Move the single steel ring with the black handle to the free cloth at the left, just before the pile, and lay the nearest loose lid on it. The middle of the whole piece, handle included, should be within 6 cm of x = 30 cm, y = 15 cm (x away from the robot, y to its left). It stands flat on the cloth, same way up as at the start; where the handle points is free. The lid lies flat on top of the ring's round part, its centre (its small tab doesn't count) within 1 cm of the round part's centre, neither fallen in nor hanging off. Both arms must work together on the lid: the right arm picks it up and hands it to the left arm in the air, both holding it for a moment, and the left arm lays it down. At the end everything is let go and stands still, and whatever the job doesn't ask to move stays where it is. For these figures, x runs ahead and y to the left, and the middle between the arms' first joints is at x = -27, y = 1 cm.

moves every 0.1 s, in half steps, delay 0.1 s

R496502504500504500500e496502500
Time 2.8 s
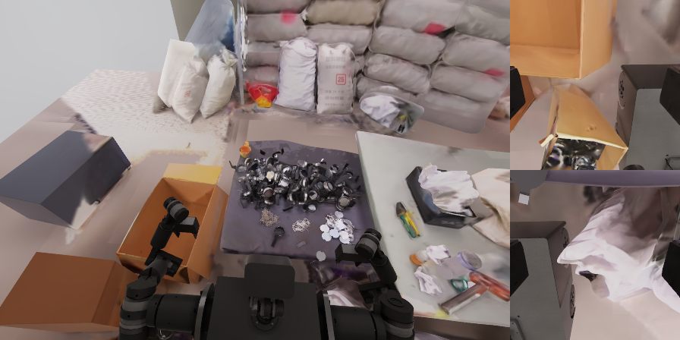C549 R617773336499600498600500490086e643744300 L412772371500600497600499493086e391742330

R489510513500516502500e490504505
R478520524500530502500e478510505
R466530534498542502500e469514510
R457538541498552502500e461516513
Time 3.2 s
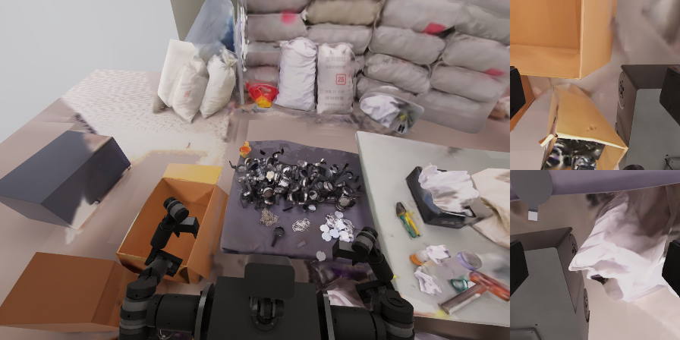C549 R612776341497600498595502470086e638746302 L412772371500600497600499493086e391742330

R453542543500558500500e455518511
R453544543500558500500e451518511
R453546541500556498500e449516509
R456546537500556496500e451514509
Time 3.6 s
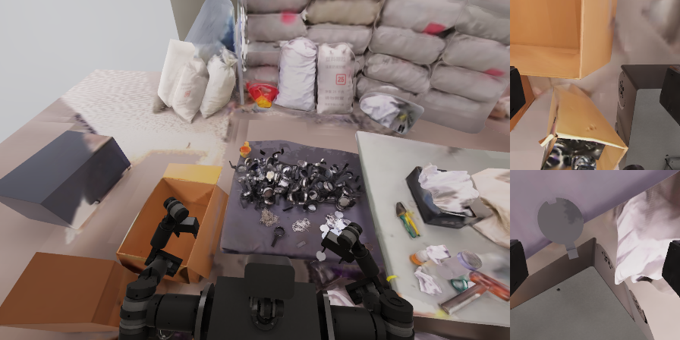C549 R603784349497600499576502436086e630749304 L412772371500600497600499493086e391742330

R462540533500548496500e454512507
R468532526502540496500e460508505
R475526520502530496500e470506504
R487514511502516496500e484502503
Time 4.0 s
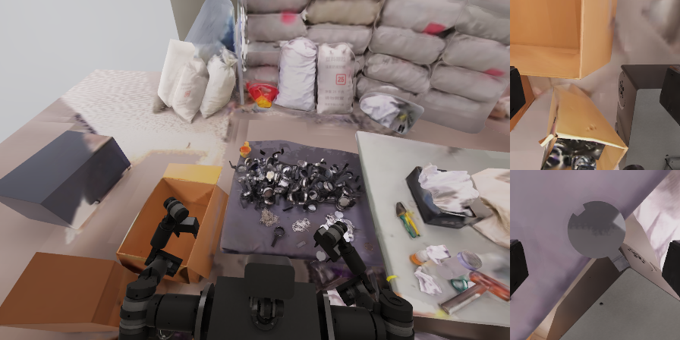C549 R594793356499600500548500412086e621751305 L412772371500600497600499493086e391742330

R496504504500506498500e494500500
hold
hold
R504502502
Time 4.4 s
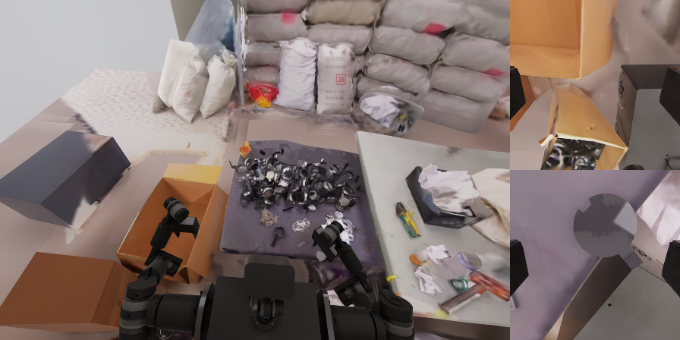C549 R593794356500600500546500411086e619752306 L412772371500600497600499493086e391742330

R504502502
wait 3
L506502504e502500500
L523510512502504496500e508502501
L548520523504510494500e516504503
L570528531505514492500e524506504
L591532540509518487500e532506506
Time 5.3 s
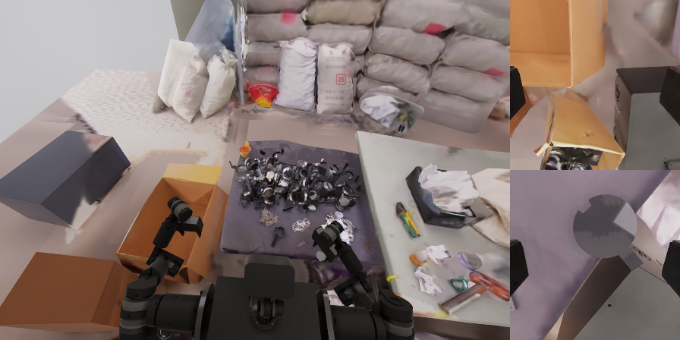C549 R593794356500600500546500411086e619752306 L419774375503600499599496488086e394742331

L609538543511520487500e539508507
L623542544511524487500e545506507
L637542545515526485500e549506507
L649542542519528485500e552506504
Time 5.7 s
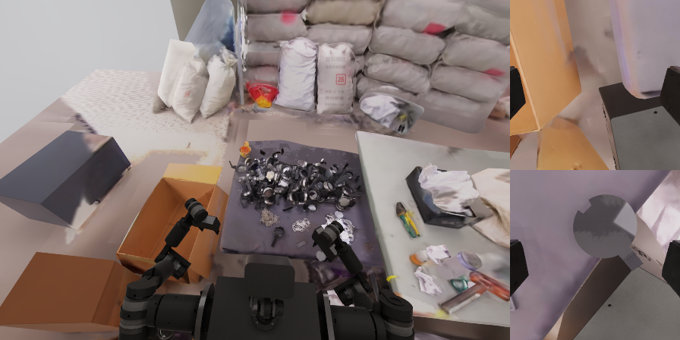C549 R593794356500600500546500411086e619752306 L444783384514599506595489471086e402744332

L657538536519532485500e554504504
L664532527521532485500e558500504
L664526521525532486500e556500502
L663518513527534486500e556498500
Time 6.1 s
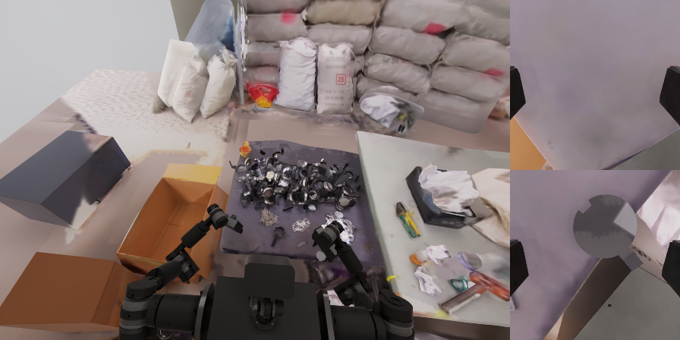C549 R593794356500600500546500411086e619752306 L483792392529594518582485444086e416744333

L657510503527534486500e556498498
L648504496527534486500e552496497
L638496489525532486500e548494497
L623492484523528488500e544492497
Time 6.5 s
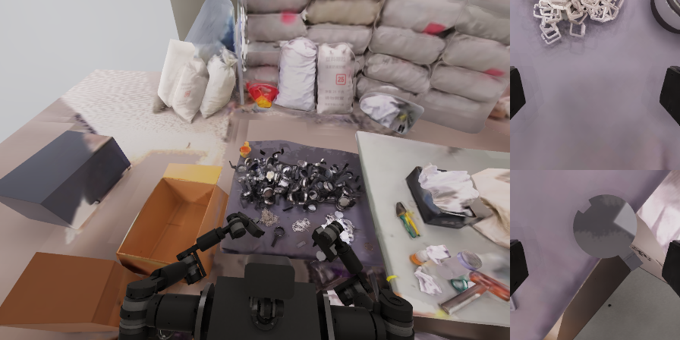C549 R593794356500600500546500411086e619752306 L515793392544585527563492423086e427743333

L607490483521524491500e540492495
L583488484517520491500e530494496
L561490486512516493500e522496497
L535494490508508495500e514498497
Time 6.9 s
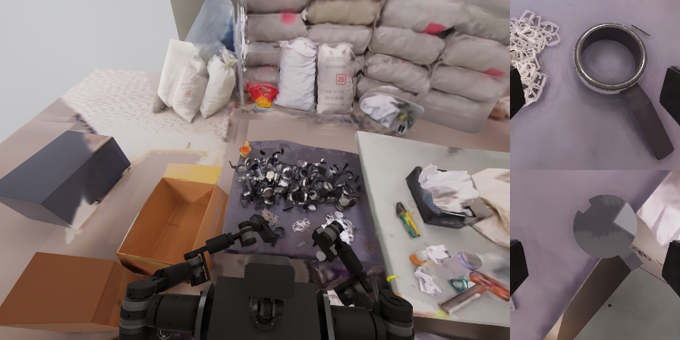C549 R593794356500600500546500411086e619752306 L534791388554579530550499413086e433742332

L514496497e504500500
hold
hold
hold
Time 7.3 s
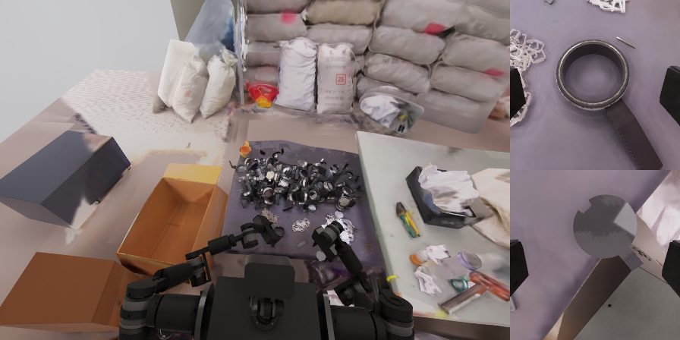C549 R593794356500600500546500411086e619752305 L536790388555577531549500413086e434742332

hold
R506510500500500500495 L502504502500500498495
R510520497500500500495 L504506504502500498495
R514524497500500500492 L506506504502500496500
R512522497500500500492 L506504502
R508522497500500500492 L506506504502500496500e509514483
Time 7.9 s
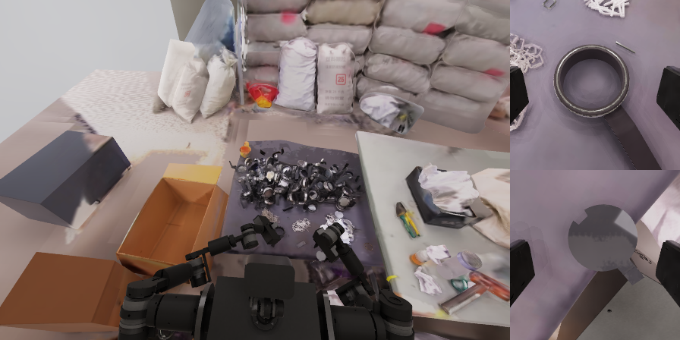C549 R596798357500600500546500411076e621753303 L537791388557576531549499413082e435743331

R508526497500500500492 L510508505504500494500e509516479
R506518500 L508508503
R502510500 L508512505502500496500
R500506500 L513518507504500494500
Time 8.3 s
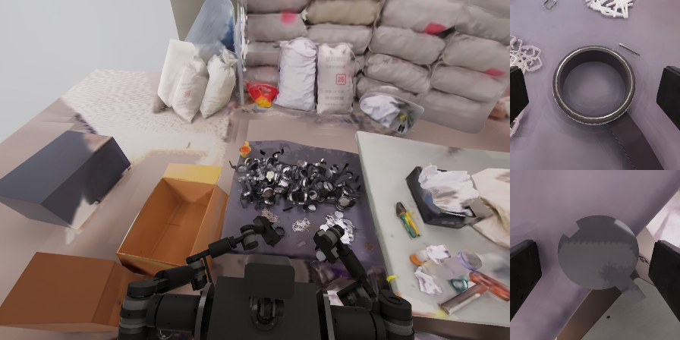C549 R597802356500600500546500411068e622754301 L538793389559574533549499413082e435745329

R500504500 L515522507504500494500
R500504500 L515522507504500494500
R500506500 L510518505
R500506498 L504514502
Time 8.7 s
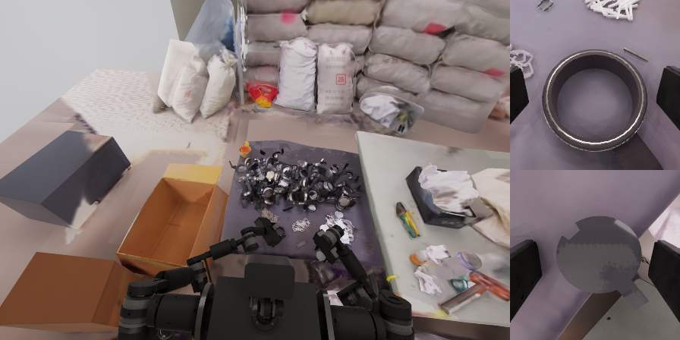C549 R597803356500600500546500411068e622754301 L541798391562570535549499413082e436746327

R500502498500500500495 L502508500502500500495
R500502500500500500495 L500502500500500500495
R500502500500500500492 L500500500500500500492
R502504496500502500492 L500500500500500500492
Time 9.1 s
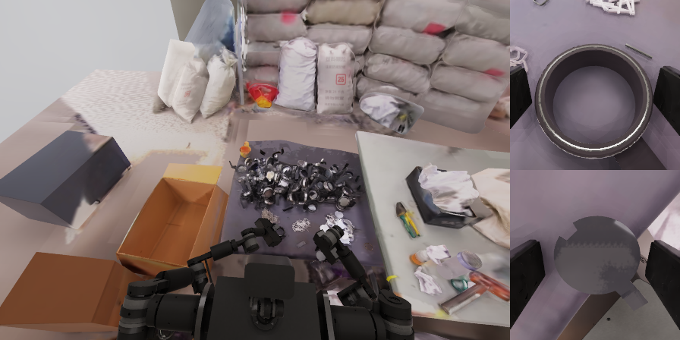C549 R597803356500600500546500411062e622754301 L541799391563570535549500413076e437746327

R500498498500500500492 L500500500500500500492
R500500500500500500492 L500500500500500500492
R500500502500500500492 L500500500500500500492
R500500502500500500492 L500500500500500500492
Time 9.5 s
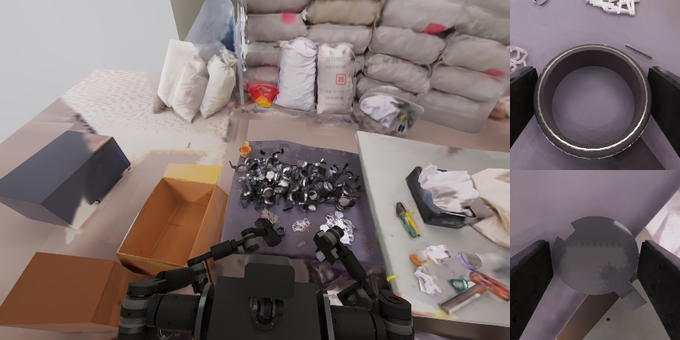C549 R597803356500600500546500411053e622754300 L541799391563570535549500413064e437746327

R500500500500500500495 L500500500500500500492
R500500500500500500495 L500500500500500500495
R500500500500500500506 L500500500500500500506
R500492500 L500488500
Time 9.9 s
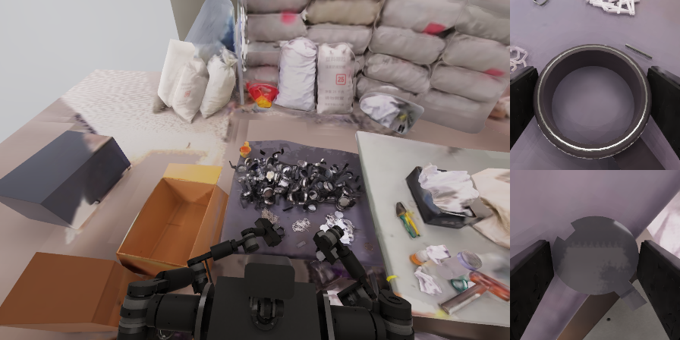C549 R597803356500600500545500411052e622754301 L541799391563570535549500413064e437746327

R500484500 L500478500
R500482500500490500500 L500474500
R500482500500480500500 L500474500
R500480500500476500500 L500472502
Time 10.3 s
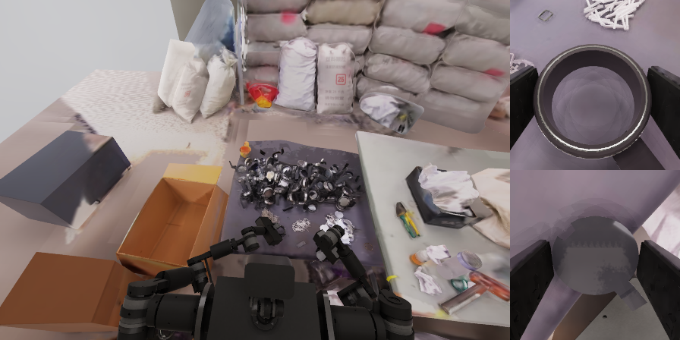C549 R597800356500600500550500414052e622753301 L542794391563569535549500413064e437746327

R500486500500484500500 L500480502
R500486500500486500500 L500482500
R500484498500480500500 L500476500
R502482500500478500500 L500472500
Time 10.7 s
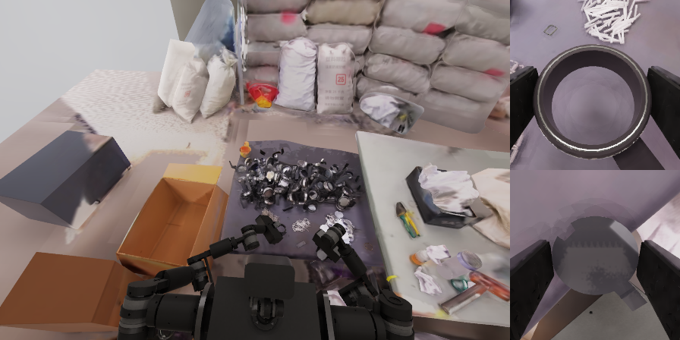C549 R597797356500600500564500423052e624752303 L542788391563569535549499413064e437745328

R502488500500486500500 L498482500
R500496500 L500494500
hold
hold
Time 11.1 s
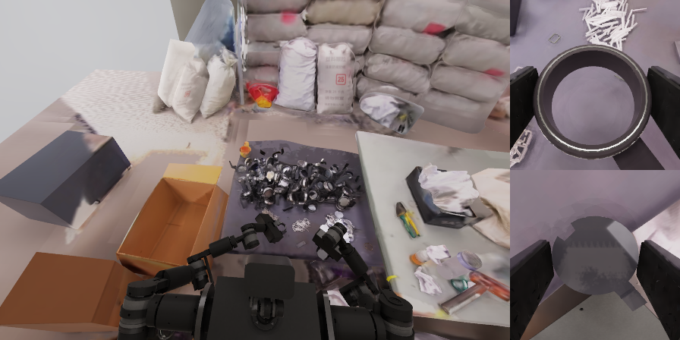C549 R597795356500600500569500427052e625751304 L542786391563569535549499413064e435744329

hold
L485506509e488502503
L444516530498496500500e460506509
L393526553494492502500e427510513
L356526570494490502500e403508515
L333512579498488500500e385502514
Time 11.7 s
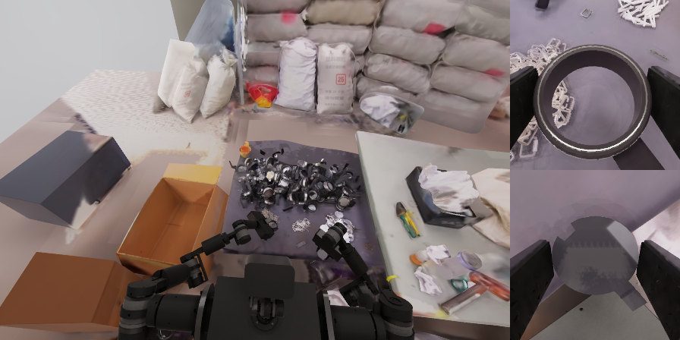C549 R597795356500600500569500427052e625751304 L522791401561571536553497415064e422745331

L327496578502488500500e380494508
L340480569504490500500e392486503
L377474550504492500500e418484500
L424480529504494500500e448488499
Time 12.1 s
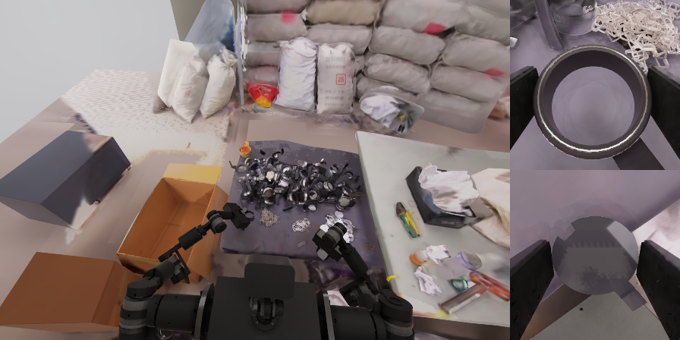C549 R597795356500600500569500427052e625751304 L492788414558570541558499419064e404744333

L473492510e480496499
L494498502
hold
hold
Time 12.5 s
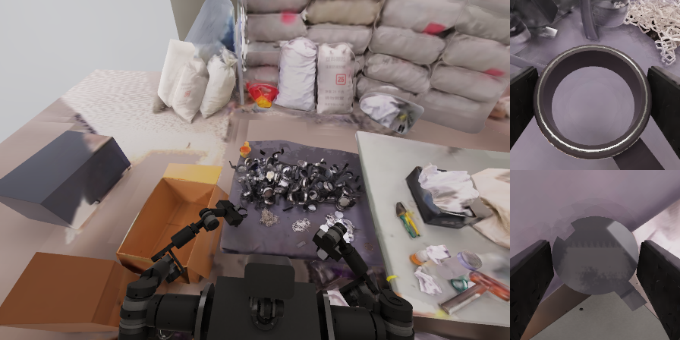C549 R597795356500600500569500427052e625751304 L485787417557570543560500420064e397743332

hold
L500514500
L500526500
L502526500
L502528498
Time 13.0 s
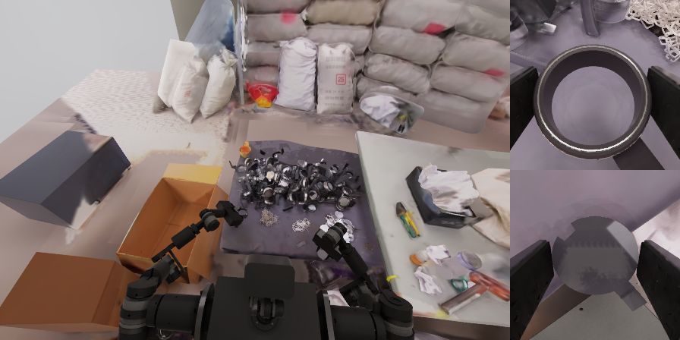C549 R597795356500600500569500427052e625751304 L485790417557570543560500420064e398744332

L500516500
L500518500
L500524500
L500526500
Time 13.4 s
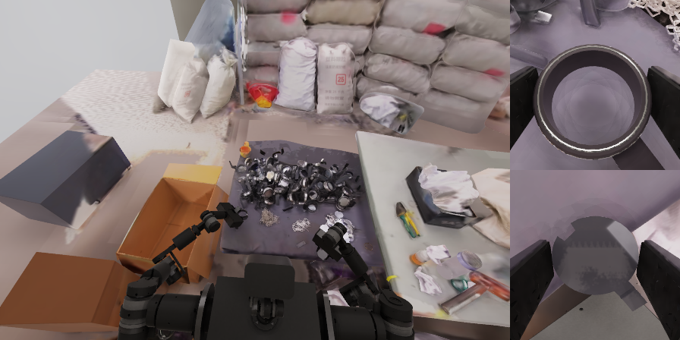C549 R597795356500600500569500427052e625751304 L485795417557570543560500420064e399745331

L500524500
L500516500
L500510500
L500504500500500500515
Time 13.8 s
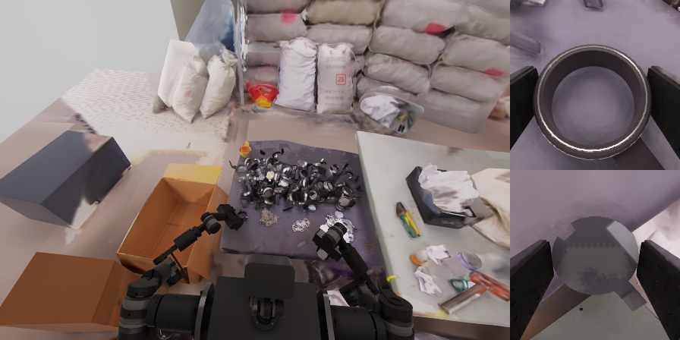C549 R597795356500600500569500427052e625751304 L485798417557569543560500420064e399746330

L500502500500500500515
L500500500500500500505
hold
hold
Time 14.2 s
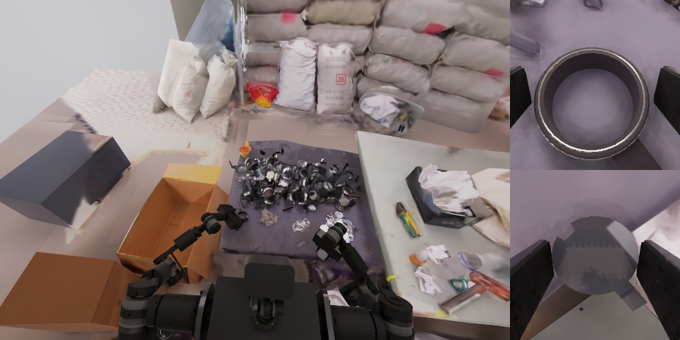C549 R597795356500600500569500427052e625751304 L485799417557569543560500420078e399746330

hold
L500488500
L500478500
L498474496503510490500
L496472494505520482500
L492480497503514484500
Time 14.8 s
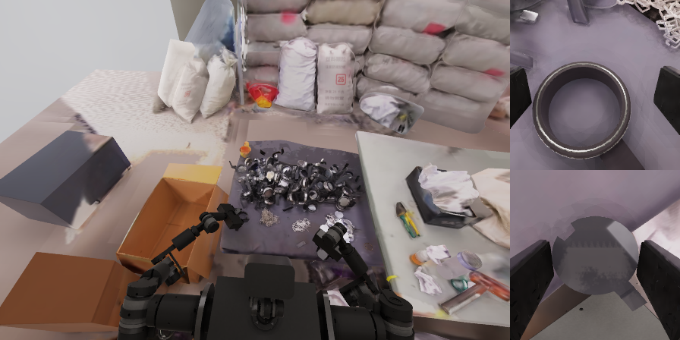C549 R597795356500600500569500427052e625751304 L486794415566564539552498415078e396744331

L492478499505514484500
L494474494507520482500
L496478496503512484500
L500490498499504492500
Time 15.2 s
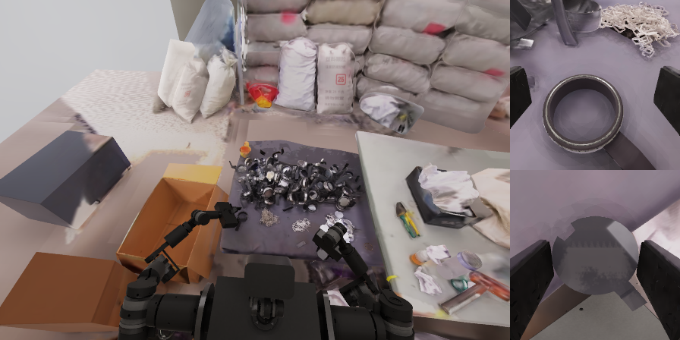C549 R597795356500600500569500427052e625751304 L485789415577554534543496410078e391742331

hold
hold
hold
hold
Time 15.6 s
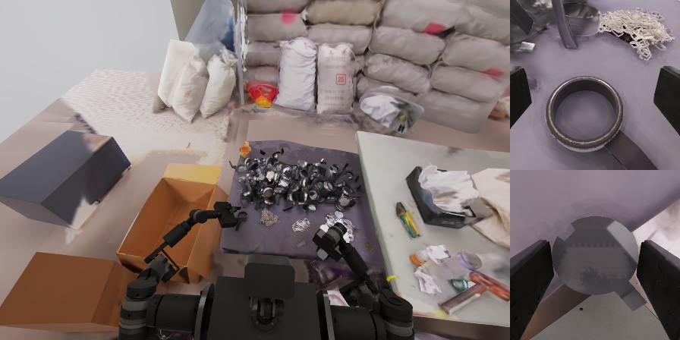C549 R597795356500600500569500427052e623750306 L484789415577554533542495409078e391742331

R486498505500492500500e493496509
R447492522498474502500e472486532
R402484537498454506500e448472556
R371474547500438506500e431458571
R359464546500430502500e419442576
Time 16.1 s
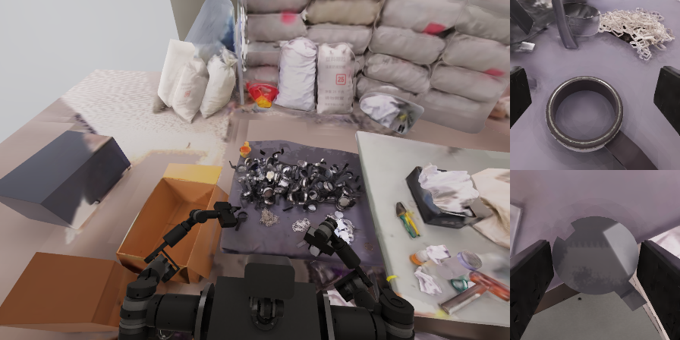C549 R579792362497600498588502453052e615745314 L484789415577554533542495409078e391742331

R362456541502430500500e414434570
R384456532504440498500e423436553
R413462524504454496500e436444538
R447476514504472498500e461464521
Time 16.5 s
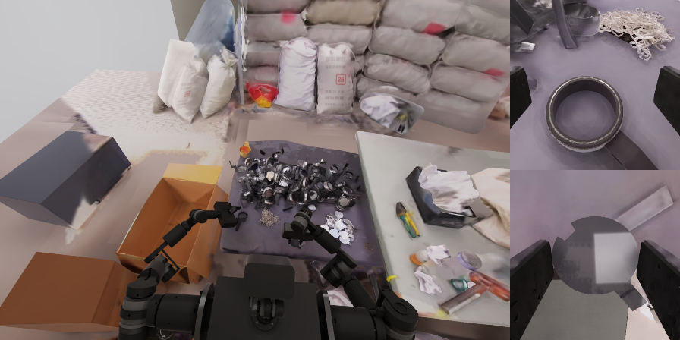C549 R556785369499600499600501493052e601734325 L484789415577554533542495409078e391742331

R480490505502490498500e486486507
R496498500
hold
hold
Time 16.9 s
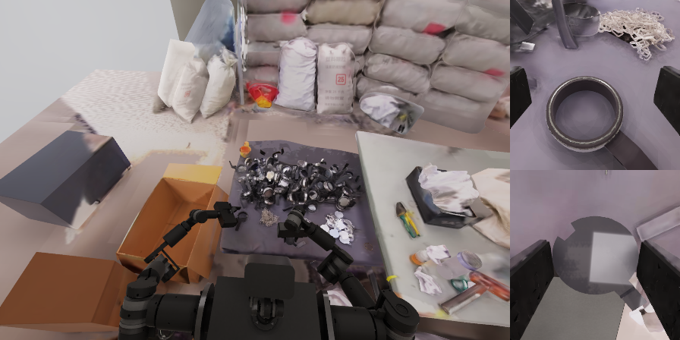C549 R552783370500600500600500502052e597730327 L484789415577554533542495409078e391742331

hold
L512502493500502498500e504502500
L542504473502510494500e516508499
L581504448501518490500e532514498
L615502424503524484500e546520497
L634496409505526478500e554522494
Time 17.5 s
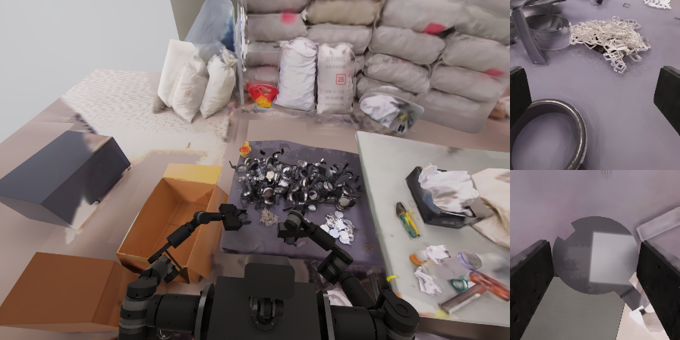C549 R552783370500600500600500502052e597730327 L496789407583549526533495406078e396743331

L640486400504526476500e560522492
L643476394506526474500e565522490
L634466399506522474500e565518490
L618462408504518476500e559514488
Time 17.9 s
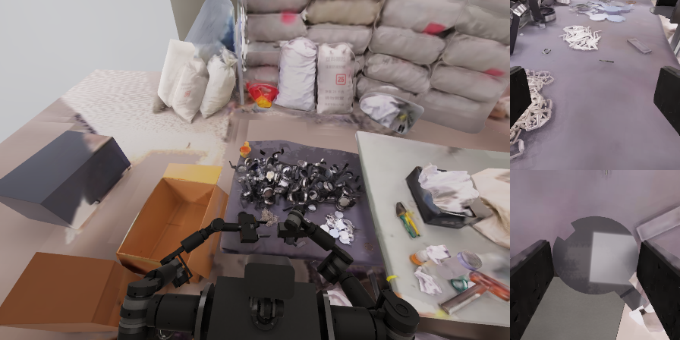C549 R552783370500600500600500502052e597730327 L529785383595529509511497401078e409748329

L597464421505514480500e551510489
L570470441505510484500e538506491
L542480465503506490500e524504494
L515492489e508502497
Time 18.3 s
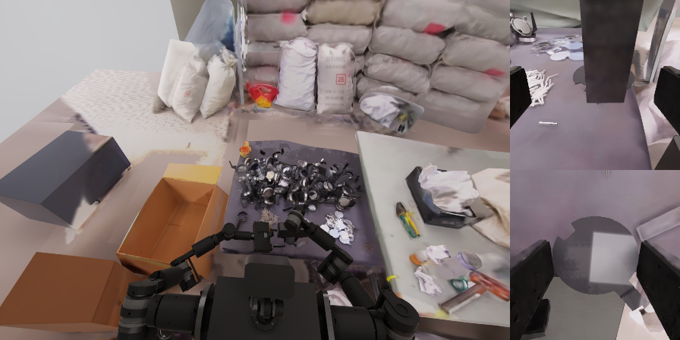C549 R552783370500600500600500502052e597730327 L545779371598518502502500400078e418750328

L504498498
hold
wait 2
L506502500500500500495
L512504499500500500495
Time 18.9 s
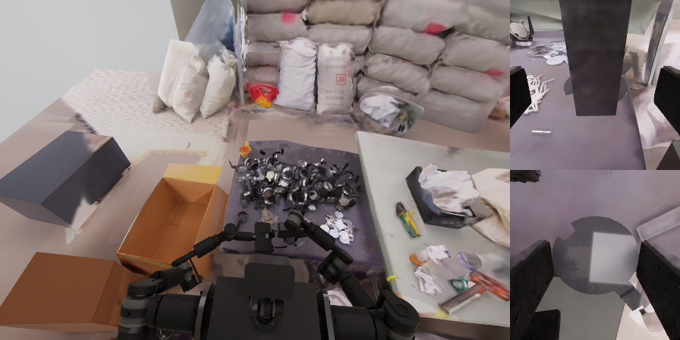C549 R552783370500600500600500502052e597730327 L546779370598517502502500400075e419750327

L514504497500500500492
L514502497500500500493
L512502499
L510502501
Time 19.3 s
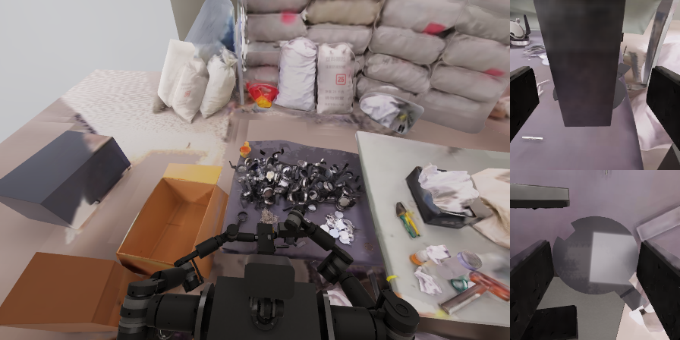C549 R552783370500600500600500502052e597730327 L548780369598517502502500400068e422750327

L508502499
L508502499
L508502499
L504500500
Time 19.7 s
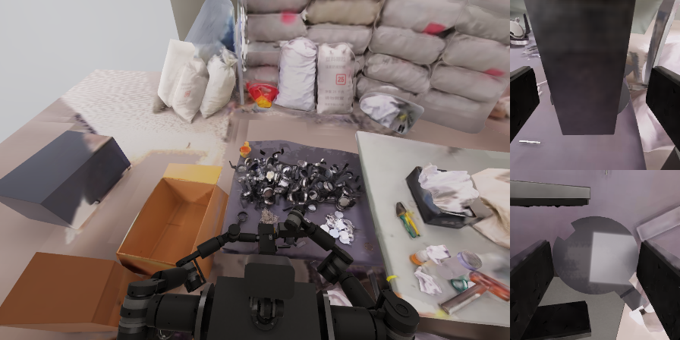C549 R552783370500600500600500502052e597730327 L550781370598517502502499400068e424750327

L504500500
L506500500
L506500500
L504500500
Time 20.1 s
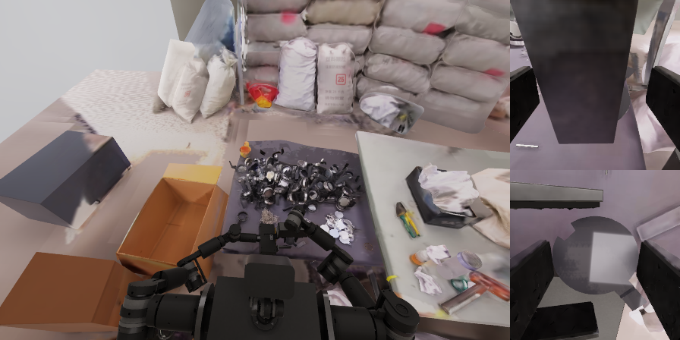C549 R552783370500600500600500502052e597730327 L551781369598517502502499400068e425749327

L506500500
L506500502e501492510
L504500500e499492510
L504500500
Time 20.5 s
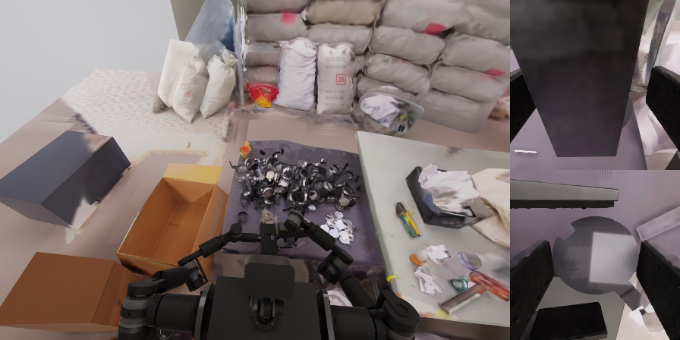C549 R552783370500600500600500502052e597730327 L552780369599517502502500400068e426748328

L504502500
L504500500
L506500500
L506500502
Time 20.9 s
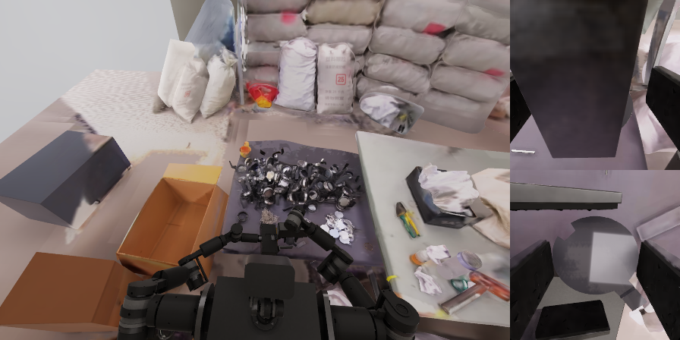C549 R552783370500600500600500502052e597730327 L553781369598518502502500400068e427748328

L504500500
L502500500500500500495
L500500500500500500495
L500500500500500500492
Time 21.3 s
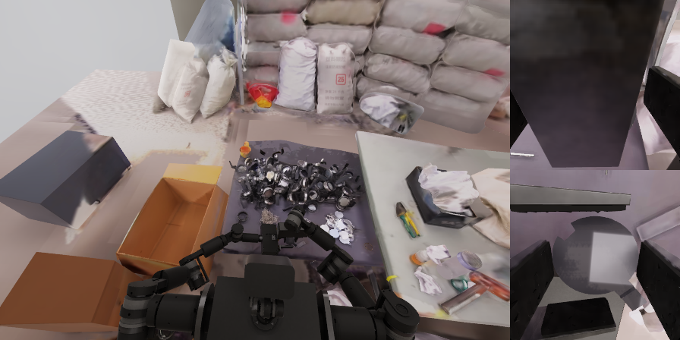C549 R552783370500600500600500502052e597730327 L554781370598518502502500400064e428748328

L500500500500500500492
L500500500500500500492
L500500500500500500492
L500500500500500500492
